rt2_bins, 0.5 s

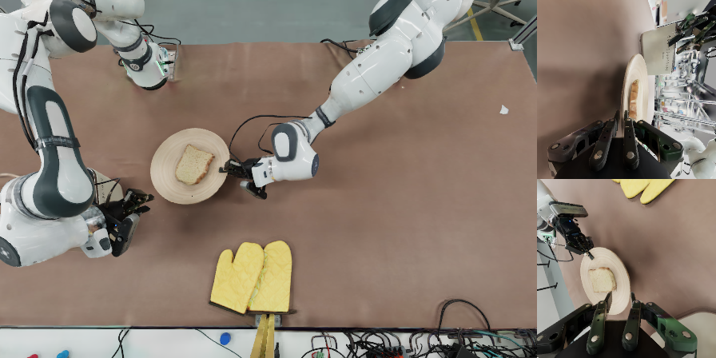R 631 -365 165, -48 29 -83, 70 -45 -56, 38. L 485 -153 72, -14 -88 -46, -7 -45 89, 9. Camera 827 29 938, -33 -2 -94, 0 100 -2

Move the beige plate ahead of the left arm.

0 128 128 128 128 128 128 140 128 128 128 128 128 128 254
